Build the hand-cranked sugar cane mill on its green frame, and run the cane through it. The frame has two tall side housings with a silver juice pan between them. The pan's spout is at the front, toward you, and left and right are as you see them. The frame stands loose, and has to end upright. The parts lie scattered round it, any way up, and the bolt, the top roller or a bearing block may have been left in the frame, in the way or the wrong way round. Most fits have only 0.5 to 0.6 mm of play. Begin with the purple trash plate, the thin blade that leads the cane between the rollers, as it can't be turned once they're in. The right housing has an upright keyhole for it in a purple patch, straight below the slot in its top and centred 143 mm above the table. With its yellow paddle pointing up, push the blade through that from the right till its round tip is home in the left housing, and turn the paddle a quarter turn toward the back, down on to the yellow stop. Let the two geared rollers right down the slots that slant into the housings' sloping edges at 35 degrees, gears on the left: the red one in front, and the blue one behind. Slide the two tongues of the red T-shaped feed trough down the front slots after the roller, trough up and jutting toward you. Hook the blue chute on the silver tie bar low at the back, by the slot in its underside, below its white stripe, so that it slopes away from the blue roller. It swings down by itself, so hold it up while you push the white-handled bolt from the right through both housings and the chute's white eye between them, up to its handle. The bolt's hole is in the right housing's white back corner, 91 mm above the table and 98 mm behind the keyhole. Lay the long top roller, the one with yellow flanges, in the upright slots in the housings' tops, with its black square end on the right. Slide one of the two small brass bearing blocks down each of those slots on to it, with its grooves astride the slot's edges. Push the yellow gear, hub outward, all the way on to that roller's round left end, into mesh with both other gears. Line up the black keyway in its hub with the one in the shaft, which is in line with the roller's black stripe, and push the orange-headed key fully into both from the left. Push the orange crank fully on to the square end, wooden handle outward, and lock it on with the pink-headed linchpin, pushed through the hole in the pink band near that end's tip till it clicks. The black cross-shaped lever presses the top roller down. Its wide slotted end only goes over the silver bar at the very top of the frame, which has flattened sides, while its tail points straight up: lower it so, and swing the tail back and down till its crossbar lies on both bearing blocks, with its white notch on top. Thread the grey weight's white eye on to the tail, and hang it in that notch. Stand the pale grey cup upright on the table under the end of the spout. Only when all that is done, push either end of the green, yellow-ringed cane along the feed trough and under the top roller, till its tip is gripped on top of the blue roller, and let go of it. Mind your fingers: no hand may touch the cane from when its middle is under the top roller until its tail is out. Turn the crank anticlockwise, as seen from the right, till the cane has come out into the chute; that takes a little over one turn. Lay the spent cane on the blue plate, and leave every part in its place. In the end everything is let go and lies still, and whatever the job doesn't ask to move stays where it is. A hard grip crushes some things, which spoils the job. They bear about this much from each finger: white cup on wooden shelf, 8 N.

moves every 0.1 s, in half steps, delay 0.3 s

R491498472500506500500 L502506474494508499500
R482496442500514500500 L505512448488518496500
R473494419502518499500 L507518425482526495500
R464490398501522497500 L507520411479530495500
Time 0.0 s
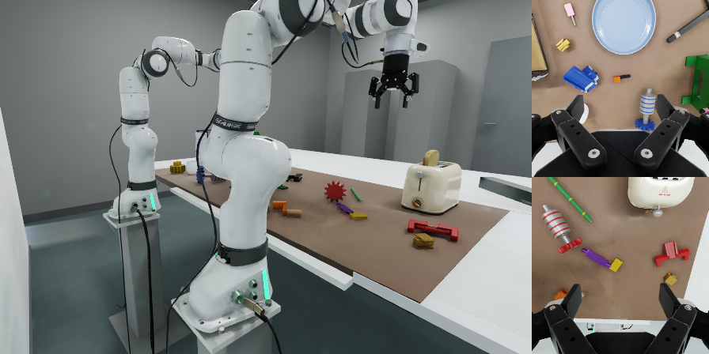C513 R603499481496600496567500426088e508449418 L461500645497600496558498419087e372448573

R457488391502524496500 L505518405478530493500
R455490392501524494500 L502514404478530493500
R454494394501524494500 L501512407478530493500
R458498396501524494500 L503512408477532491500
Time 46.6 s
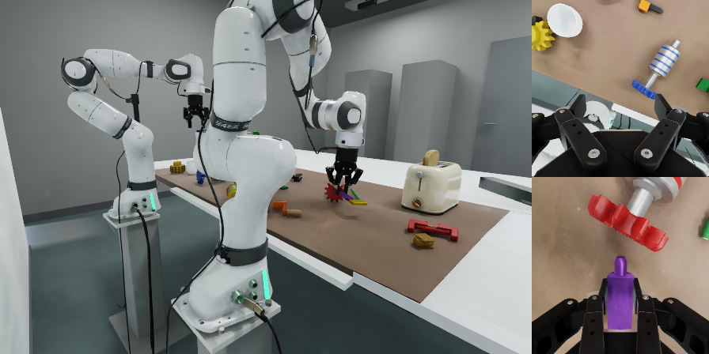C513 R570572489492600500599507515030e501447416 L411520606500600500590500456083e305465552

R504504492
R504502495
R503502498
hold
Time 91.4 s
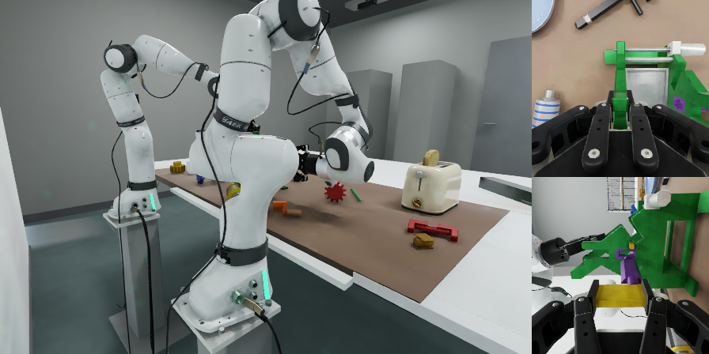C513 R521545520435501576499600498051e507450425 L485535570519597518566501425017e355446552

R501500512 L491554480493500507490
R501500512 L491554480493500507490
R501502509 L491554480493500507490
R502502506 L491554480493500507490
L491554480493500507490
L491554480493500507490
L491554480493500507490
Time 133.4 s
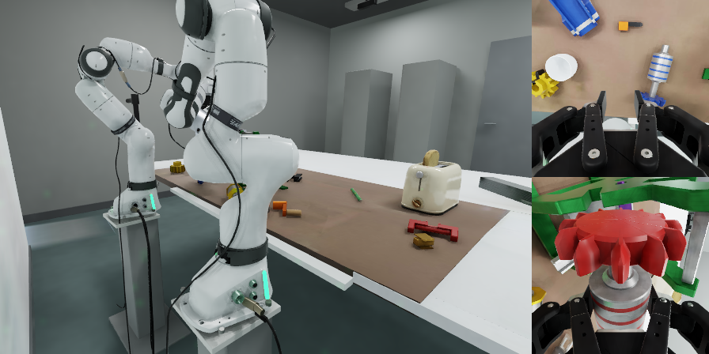C513 R476537536578557527551418526057e477448424 L422519616500600500570500428037e326454544

R496536539488484496490
R503530532489488498490
R506528527490490500490
R507526524490490500490
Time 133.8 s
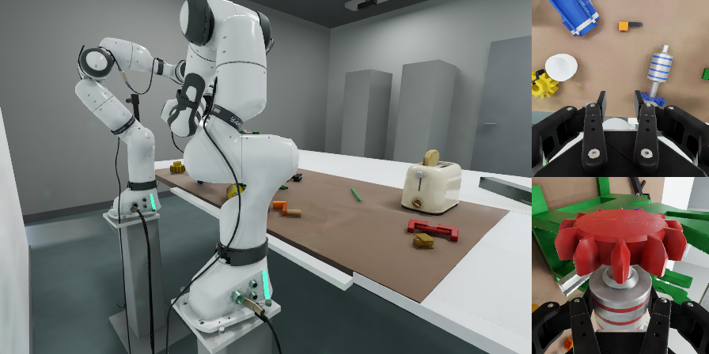C513 R475543542578554531545417532057e477451431 L422519616500600500570500428037e326454544

R506526523490492500490
R506528523490492500490
R504528524490492500490
R500526522490490500490
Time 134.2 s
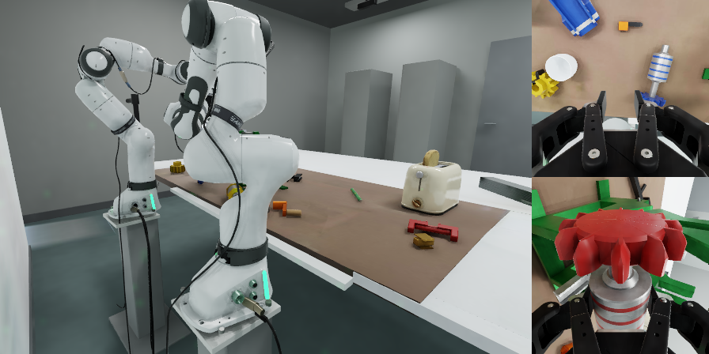C513 R477545545578554532544417533057e477452434 L422519616500600500570500428037e326454544

R498524518488492501490
R495520513489492502490
R494518512491492501490
R492516510491492501490
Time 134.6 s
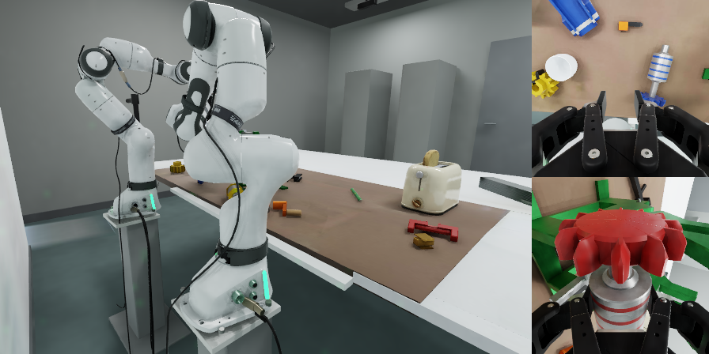C513 R478547547578554532544416533057e478452435 L422519616500600500570500428037e326454544

R494516509490492500490
R494514509491492501490
R497512507493494500490
R498506504
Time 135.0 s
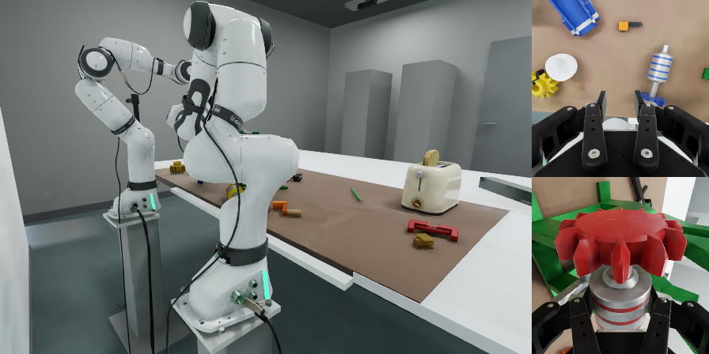C513 R478547547578554532544417535057e478452436 L422519616500600500570500428037e326454544

hold
R497498499
R496496498
R499496498
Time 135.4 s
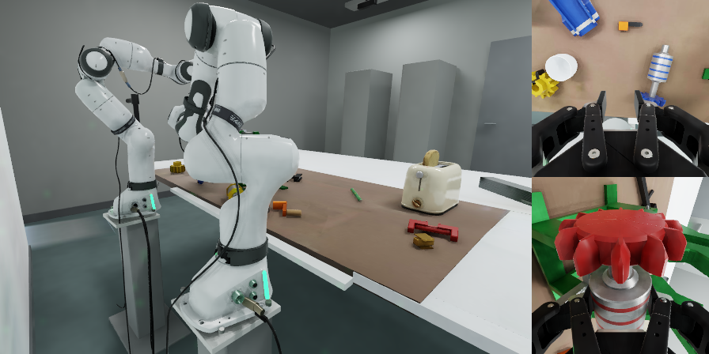C513 R478549548577556532543418539057e478453437 L422519616500600500570500428037e326454544

hold
hold
hold
hold
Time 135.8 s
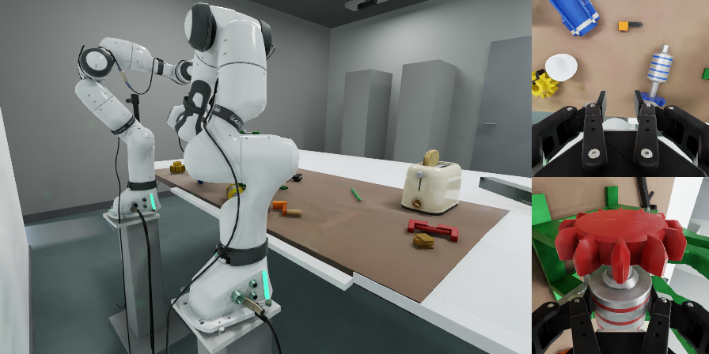C513 R477549548577556532543419539057e478453437 L422519616500600500570500428037e326454544

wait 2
R504502499
R511506502503500501490
R516510506
R520516508
R513518505
R512522506
R509524506
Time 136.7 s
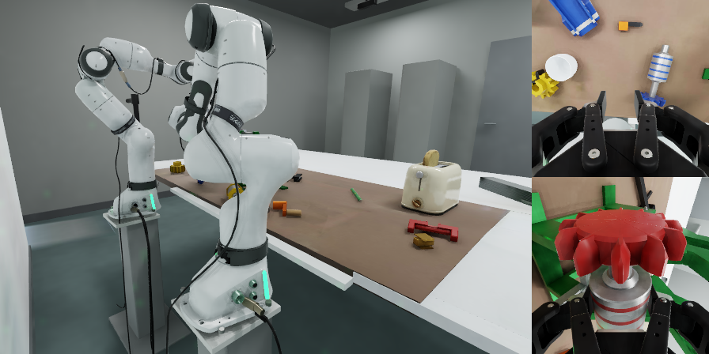C513 R479549549577555532542418539057e478453437 L422519616500600500570500428037e326454544

R507522507
R511522509
R513524513
R513524513
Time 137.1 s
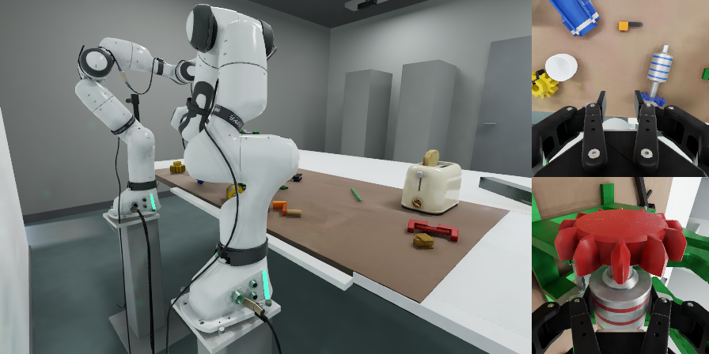C513 R481550550577555532542418539057e479453438 L422519616500600500570500428037e326454544

R512522514
R511518512
R510514510
R507510510
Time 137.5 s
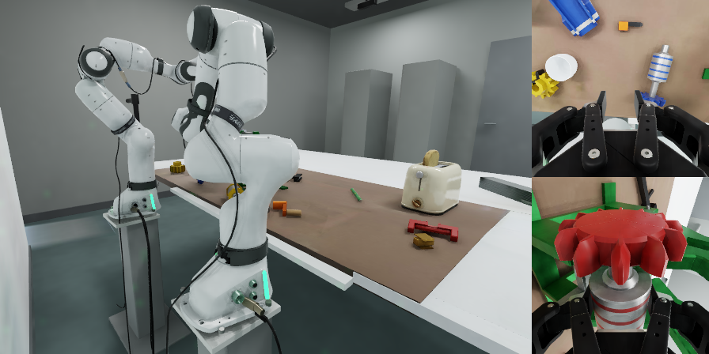C513 R481551550577555532542418540057e479454439 L421519616500600500570500428037e326454544

R506508508
R505506507
R503506505
R501504504
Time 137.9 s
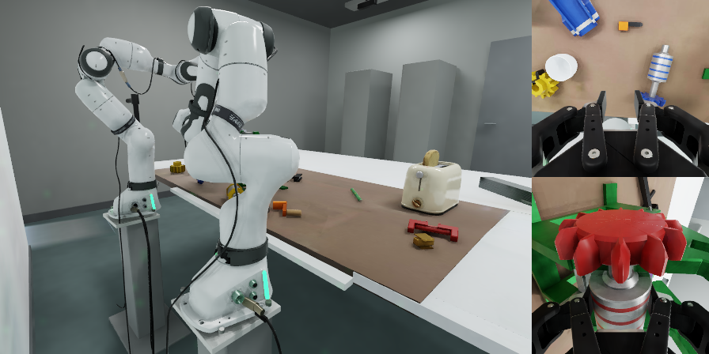C513 R482552551577555532542418540057e479454439 L421519616500600500570500428037e326454544

hold
hold
R496498498
R496498498
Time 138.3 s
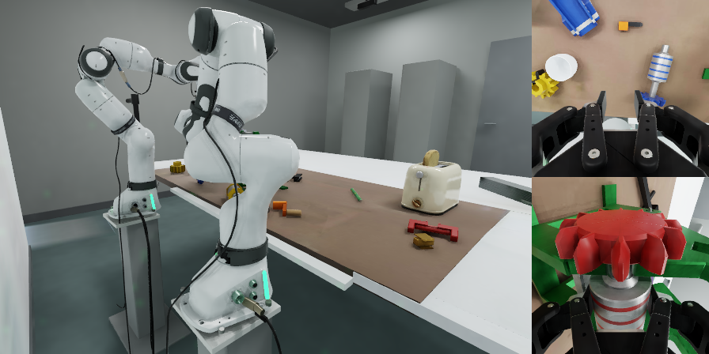C513 R483553552576556532543418538057e479454440 L421519616500600500570500428037e326454544

R496498498
R499498498
R501500497
R501500497500500500514
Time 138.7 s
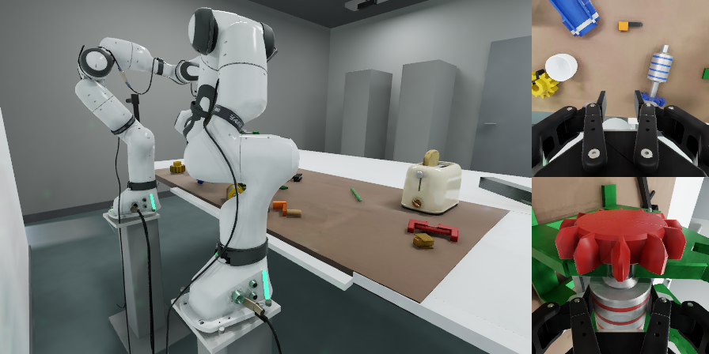C513 R483554552577556533543418538057e479454440 L421519616500600500570500428037e326454544

R501500497500500500510
R501500497500500500510
R501500497500500500507
R502510489
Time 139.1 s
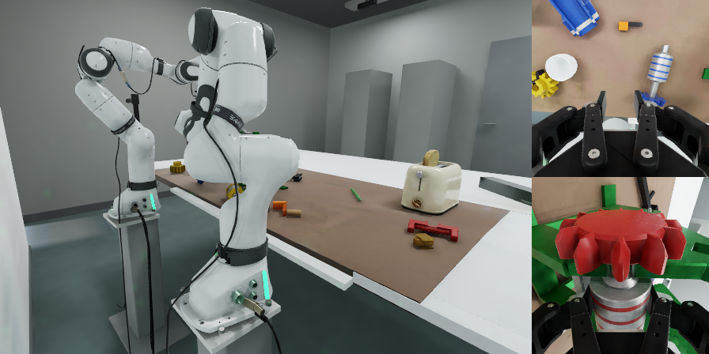C513 R483553552577555533543418538059e479454440 L421519616500600500570500428037e326454544

R504514488
R504516488
R504516488
R502514489
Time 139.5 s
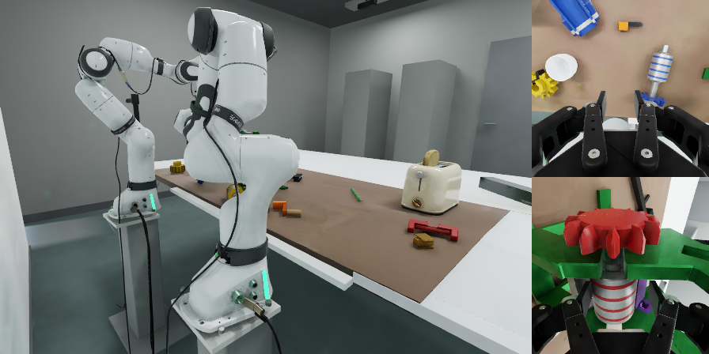C513 R483552553577554535542417538067e479454440 L421519616500600500570500428037e326454544

R502512492
R498508494
R498506497
R487496495 L511524488496504505540
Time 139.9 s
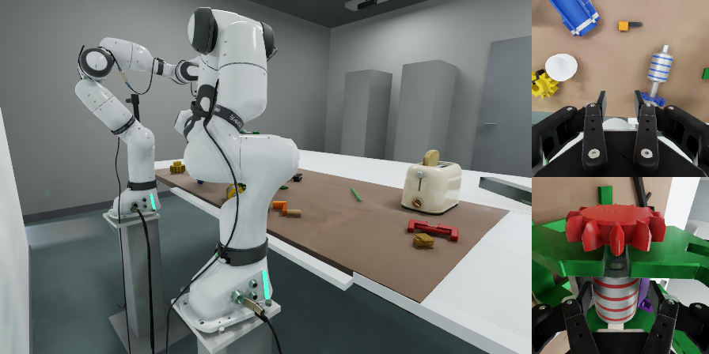C513 R483553552577554534541417538067e479454440 L421519616500600500570500428037e326454544

R476486490 L523548474492508510540
R465476488 L534572462491512516540
R469474490 L533566463492510513535
R468460481501502502500 L539572458488510511522
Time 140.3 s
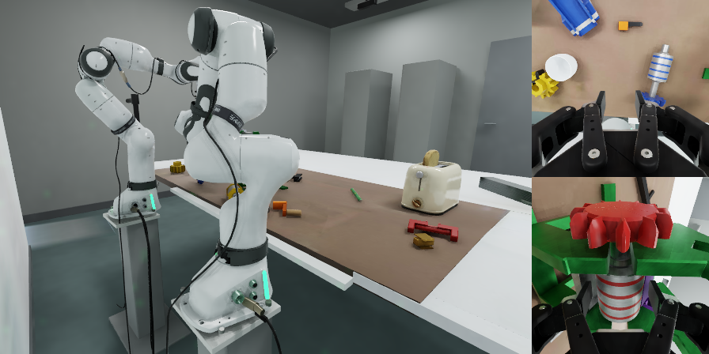C513 R483553551577555533542418538067e479454440 L422520616500600500570501428039e326454545

R467452474502504503500 L544574455487510509510
R466444465501506504500 L549580447485510510500
R472450470 L542566454487508506500
R493448458500508507500 L545568452487508506500
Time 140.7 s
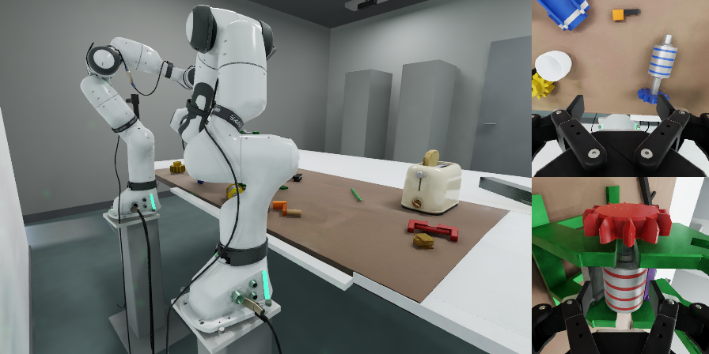C513 R479552549576556532544419538067e478453438 L425529612489599497565505424087e333450548

R513450445499512513500 L546570451486508507500
R530448431500516517500 L549578444484510509500
R531454442499510513500 L543562453486508505500
R537454441500510514500 L545566452486508505500
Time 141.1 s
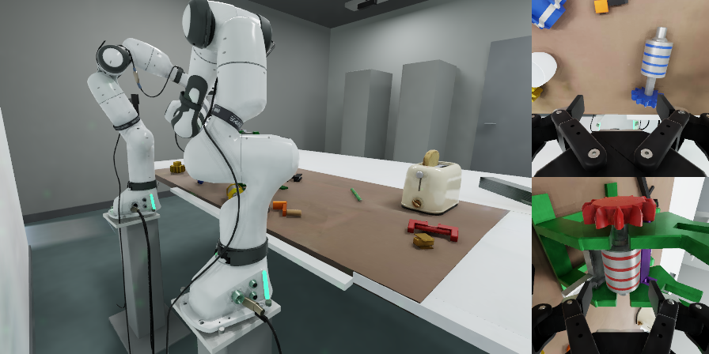C513 R475546544575559529550420534067e478451433 L429539608481598493561506421087e341448553

R539458440501512519500 L548566453485508506500
R544460433502514520500 L551572448484508509500
R537466448501510516500 L545558457486506507500
R541464443502510518500 L533566460488504503500
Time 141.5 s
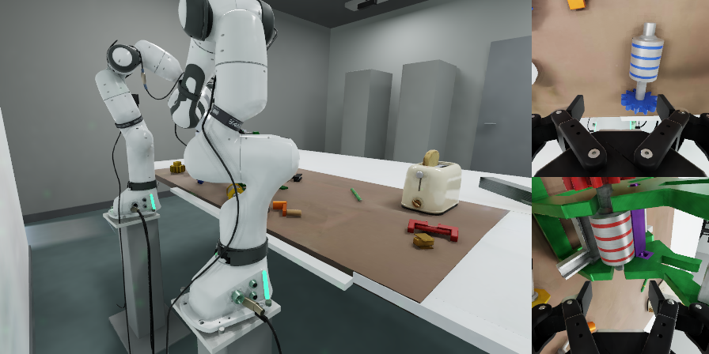C513 R479540536572565522559425528067e479448423 L433549602475596488556505417087e349446558

R543464436502512520500 L519572465491502501500
R545464435503514522500 L509574464492502498500
R553460432503516525500 L506554469493500497500
R557458427504516527500 L505532472495500496500
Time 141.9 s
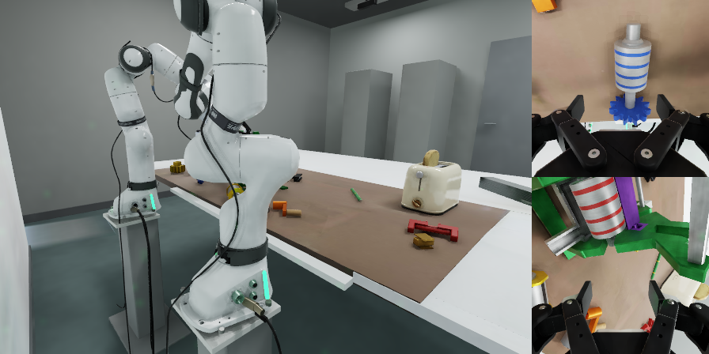C513 R484536527568572516569431521067e480446412 L437559597469594484553503415087e359446562

R554462434504514524500 L506514477497498495500
R556464433505516525500 L508504480497498492500
R556468430505518525500 L508502480497498492500
R552472435504516524500 L508502480497498492500
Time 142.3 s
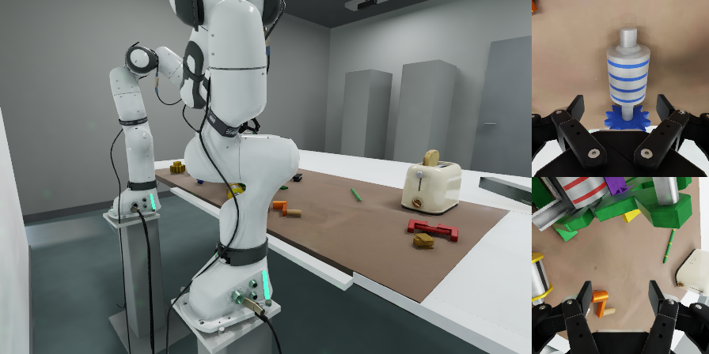C513 R491532519560579510578439513067e481445402 L437566596467593483552503414087e364446564

R557472434504516524500 L503502483498498494500
R559472430504518527500 L499502488
R555474435504516524500 L495498493
R560474432503518525500 L493496497
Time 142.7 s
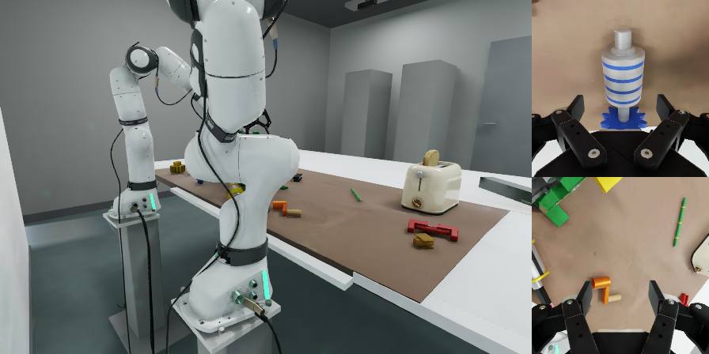C513 R499528509550586505586449502067e482446390 L439567595468593482552501414087e364446564

R561474429503518525500 L494492499
R555478435501516523500 L497494499
R560478435503516525500 L500496500
R561480434504518527500
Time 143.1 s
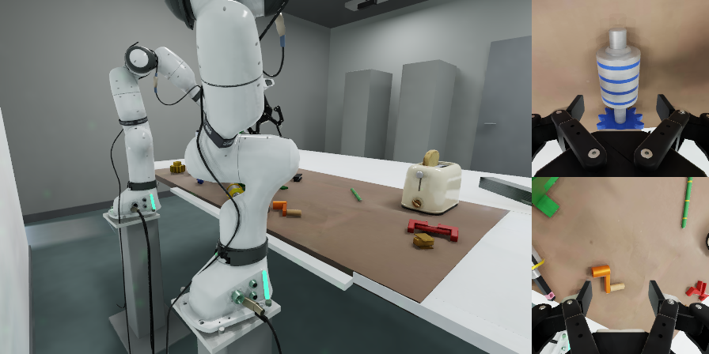C513 R507525501539592502592461490067e483448381 L439567593469593481552500415087e363446564

R556482440504516524500
R561484441504518524500
R560486442504518524500
R557488446504516524500
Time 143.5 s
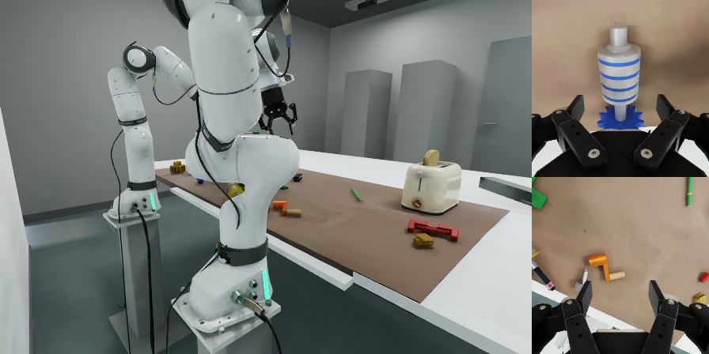C513 R518522491525597499594475477067e484450374 L438566593470594482552500415087e362446563

R539490461502510518500
R533490467503506515500
R526490475501506512500
R527490476501504512500
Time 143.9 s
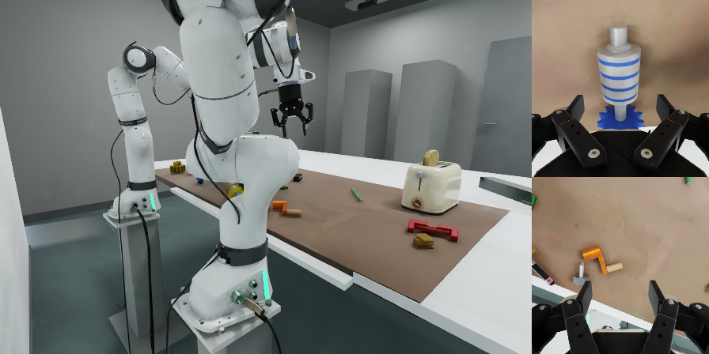C513 R527521484513599499593487465067e484451370 L438566593470594482552500415087e362446563

R526488477501504512500
R525486480501502509500
R523484484501502509500
R520484486500500507500
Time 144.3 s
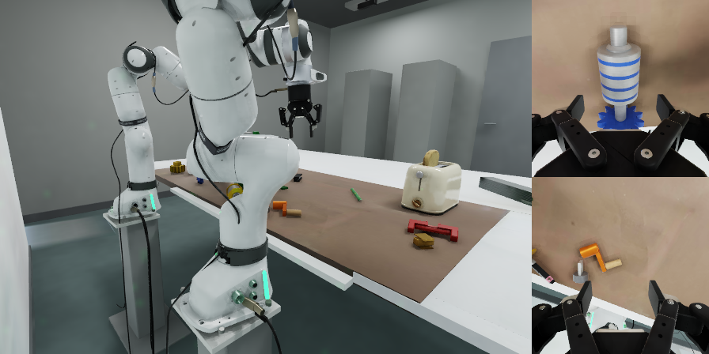C513 R531521480507600499591493460067e484452369 L438566593470594481552500415087e362446563

R520486486500500507500
R520486486500500507500
R515486490
R512486492
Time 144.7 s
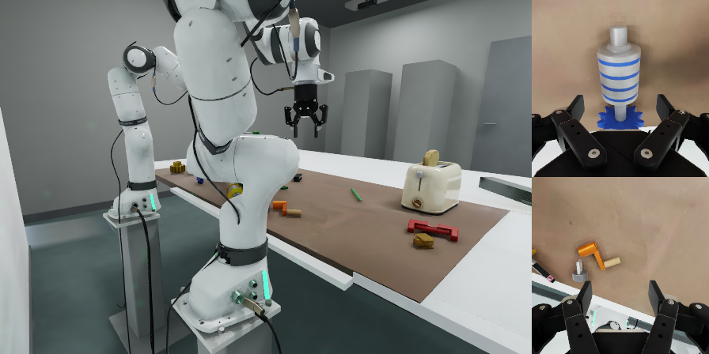C513 R534521478503600500590497457067e484452369 L438566593470594481552500415087e362446563

R508486497
R506488498
R503488498
R505488497
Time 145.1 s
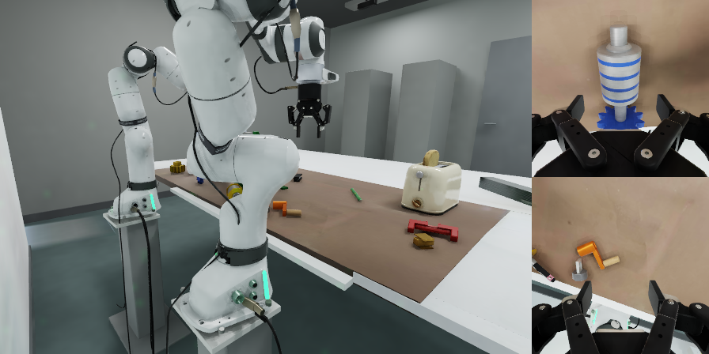C513 R536521477501600500589499455067e484452369 L438567593470593481552500415087e362446563

R504490499
R504492499
R503496501
hold
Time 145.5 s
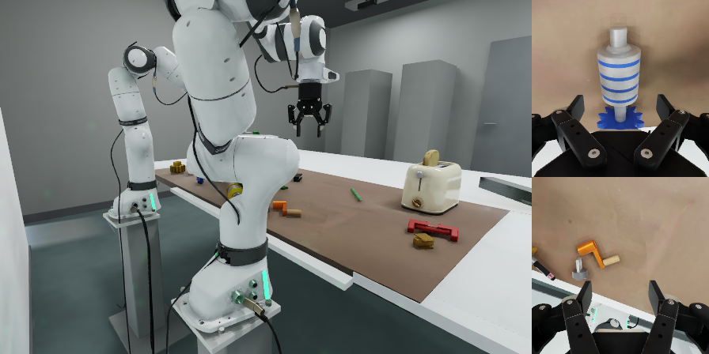C513 R536520476501600500590500456067e484452369 L439567593470594481552500415087e362446563

hold
R499504503
R499504503
hold
